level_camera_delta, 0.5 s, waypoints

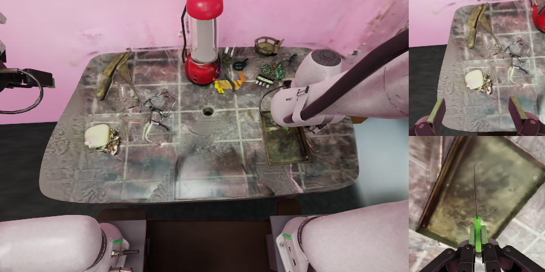R 285 778 405, 0 100 0, -78 0 -62, 11. L -403 452 342, -2 87 49, 100 1 2, 91. Camera 849, -1 91 42, 100 1 0

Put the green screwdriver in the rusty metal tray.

R497543502500500500489
